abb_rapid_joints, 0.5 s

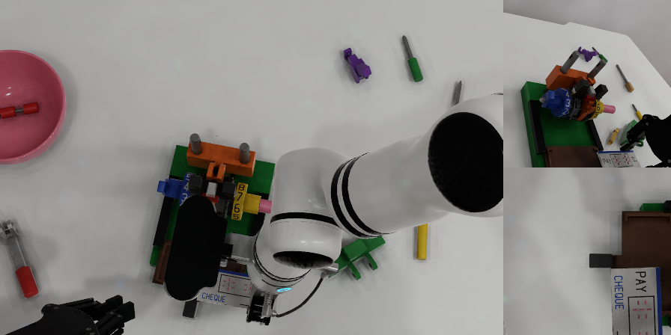R joints 105 99 -16 82 -63 25 4, 254 -12 72, -1 11 -99, 97 -25 -4, 39. L joints -56 -67 49 -104 95 67 -22, 233 134 172, 36 -77 -53, -48 -64 60, 15. Camera 102 9 1035, 30 -3 -95, -9 -100 0
T_ROB_R: MoveAbsJ [104.9,99.1,-15.5,81.9,-62.6,24.6,3.7], vmax, fine, tool0;
T_ROB_R: g_MoveTo 39.1;
T_ROB_L: MoveAbsJ [-56.1,-67.5,48.7,-104.1,95.4,67.1,-21.9], vmax, fine, tool0;
T_ROB_L: g_MoveTo 15.4;

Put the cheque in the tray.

T_ROB_R: MoveAbsJ [104.7,110.6,-7.9,58.2,-55.3,42.3,-4.3], vmax, fine, tool0;
T_ROB_R: g_MoveTo 0.0;
T_ROB_L: g_MoveTo 14.3;
